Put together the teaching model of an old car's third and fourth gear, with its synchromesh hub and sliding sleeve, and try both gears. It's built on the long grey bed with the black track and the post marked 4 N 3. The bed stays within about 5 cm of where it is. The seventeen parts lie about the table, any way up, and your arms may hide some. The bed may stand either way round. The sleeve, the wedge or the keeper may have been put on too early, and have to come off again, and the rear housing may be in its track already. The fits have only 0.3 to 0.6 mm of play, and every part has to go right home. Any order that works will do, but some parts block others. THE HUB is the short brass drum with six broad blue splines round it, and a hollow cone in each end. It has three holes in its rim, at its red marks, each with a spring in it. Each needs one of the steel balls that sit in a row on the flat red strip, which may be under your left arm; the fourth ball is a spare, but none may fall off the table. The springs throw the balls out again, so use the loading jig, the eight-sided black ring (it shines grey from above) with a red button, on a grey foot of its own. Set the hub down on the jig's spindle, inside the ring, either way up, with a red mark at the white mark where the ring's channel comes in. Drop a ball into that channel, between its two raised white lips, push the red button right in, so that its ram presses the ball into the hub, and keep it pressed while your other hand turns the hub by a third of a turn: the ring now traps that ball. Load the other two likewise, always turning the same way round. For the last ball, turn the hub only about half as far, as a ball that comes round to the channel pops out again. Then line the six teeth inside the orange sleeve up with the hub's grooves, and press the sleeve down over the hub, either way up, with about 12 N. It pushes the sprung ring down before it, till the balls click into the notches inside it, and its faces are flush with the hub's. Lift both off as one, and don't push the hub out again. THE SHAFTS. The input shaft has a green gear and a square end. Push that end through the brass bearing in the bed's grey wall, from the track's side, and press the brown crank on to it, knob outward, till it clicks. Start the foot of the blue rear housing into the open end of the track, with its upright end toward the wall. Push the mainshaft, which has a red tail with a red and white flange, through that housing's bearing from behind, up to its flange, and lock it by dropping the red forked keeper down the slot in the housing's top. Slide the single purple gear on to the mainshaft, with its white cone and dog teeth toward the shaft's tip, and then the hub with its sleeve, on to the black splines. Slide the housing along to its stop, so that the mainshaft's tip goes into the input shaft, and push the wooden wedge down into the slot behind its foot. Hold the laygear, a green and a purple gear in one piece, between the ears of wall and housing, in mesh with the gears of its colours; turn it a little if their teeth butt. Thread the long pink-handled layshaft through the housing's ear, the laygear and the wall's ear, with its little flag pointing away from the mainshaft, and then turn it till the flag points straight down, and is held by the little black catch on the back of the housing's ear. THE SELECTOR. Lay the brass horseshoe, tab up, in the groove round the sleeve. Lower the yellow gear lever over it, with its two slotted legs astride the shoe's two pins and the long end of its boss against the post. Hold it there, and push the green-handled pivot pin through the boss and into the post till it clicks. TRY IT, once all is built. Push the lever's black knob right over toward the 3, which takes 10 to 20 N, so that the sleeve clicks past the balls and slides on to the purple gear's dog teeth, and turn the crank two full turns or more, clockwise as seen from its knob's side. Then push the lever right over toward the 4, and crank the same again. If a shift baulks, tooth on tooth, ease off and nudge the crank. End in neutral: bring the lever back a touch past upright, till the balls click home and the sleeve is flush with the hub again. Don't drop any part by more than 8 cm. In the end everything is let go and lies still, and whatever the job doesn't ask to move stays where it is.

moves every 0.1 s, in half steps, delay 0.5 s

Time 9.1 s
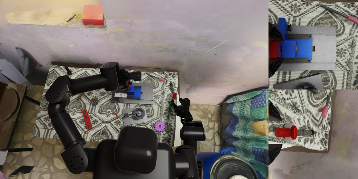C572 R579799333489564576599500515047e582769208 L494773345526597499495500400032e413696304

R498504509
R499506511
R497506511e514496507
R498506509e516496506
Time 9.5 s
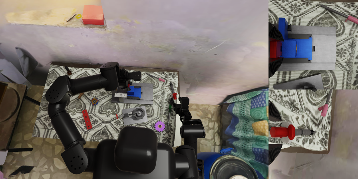C572 R579802336489564576599500515047e584769210 L494773345526597499495500400032e413696304

R500502506500500498460
R499502502500500500460
R499500502500500500463
R498500500500500500480
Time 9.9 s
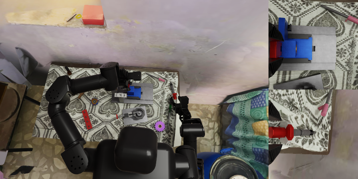C572 R578803337489564576599500514047e584769211 L494773345526597499495500400032e413696304

R498500500500500500480
R498500500500500500480
hold
hold
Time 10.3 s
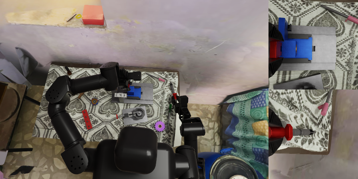C572 R579804338489564576599500514021e586769212 L494773345526597499495500400032e413696304

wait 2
R500480500
R500458500
R491428506502496500490
R483410513502494500490
R465404517500472498490
R453404518498454499490e595462586
R455424517500446498490
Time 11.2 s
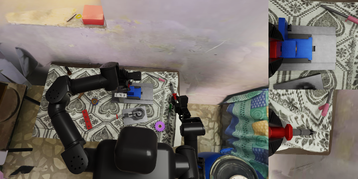C572 R578802337489566574599500514022e587769215 L494773345526597499495500400032e413696304

R457444519500446500490
R454468513498446500490
R452474514500444502490
R451488512501444506490
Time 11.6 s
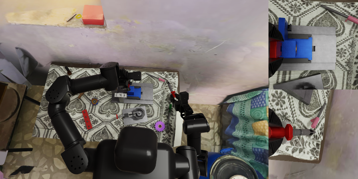C572 R570786338475568568594502533022e595766225 L494773345526597499495500400032e413696304

R453494512504444507490
R453504510506446509490
R453508510509446510490
R449518509508446515490
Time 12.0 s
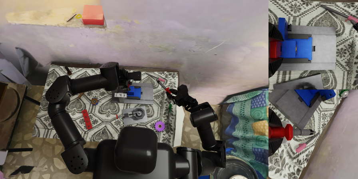C572 R559777340448568552573504568022e613753236 L494773345526597499495500400032e413696304

R450524513510448516490
R456532513510458516490
R462536512508468515490
R471542509504482507490
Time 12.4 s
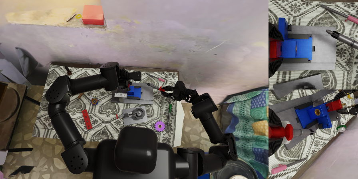C572 R548777341427562529540504592022e619745245 L494773345526597499495500400032e413696304

R480544509501492504490
R491524504
R497506503
R500494502
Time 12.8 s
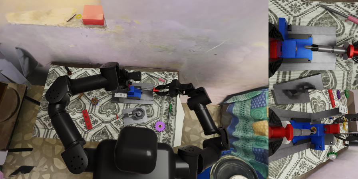C572 R539784342415552507508501600022e613748253 L494773345526597499495500400032e413696304

R500494502
R500494502
R500494502
R500494502
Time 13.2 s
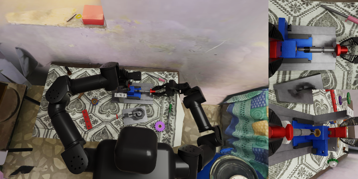C572 R536790343414551504505501600022e608751257 L494773345526597499495500400032e413696304

R500496502
hold
hold
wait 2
R492500502
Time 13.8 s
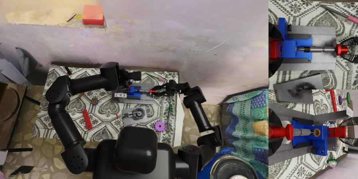C572 R536790343414551504505500600022e608751257 L494773345526597499495500400032e413696304

R486500501
R478500501
R475500500
R475500500
R475502500
R475502500
R473500498
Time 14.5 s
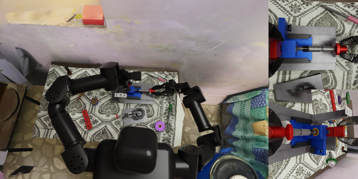C572 R534789344414550504505500600022e608752257 L494773345526597499495500400032e413696304

R475500500
R479500499
R484500500
R487500499
